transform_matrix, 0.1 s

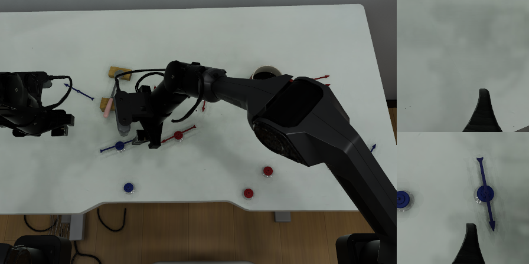R 295 149 85, -13 55 -83, 98 20 -2, 51. L 279 320 138, 10 -1 -100, -1 -100 1, 51. Camera -1 5 855, 35 0 -94, -2 -100 -1
right matrix: -0.150 0.980 -0.129 0.295 0.813 0.196 0.549 0.149 0.563 -0.023 -0.826 0.085; gripper: 0.051
left matrix: 0.995 -0.005 0.096 0.279 -0.004 -1.000 -0.014 0.320 0.096 0.014 -0.995 0.138; gripper: 0.051

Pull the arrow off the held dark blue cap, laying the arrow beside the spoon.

right matrix: -0.224 0.960 -0.166 0.294 0.786 0.279 0.552 0.154 0.576 -0.007 -0.817 0.082; gripper: 0.052
left matrix: 0.996 -0.018 0.091 0.278 -0.017 -1.000 -0.011 0.323 0.092 0.009 -0.996 0.140; gripper: 0.052
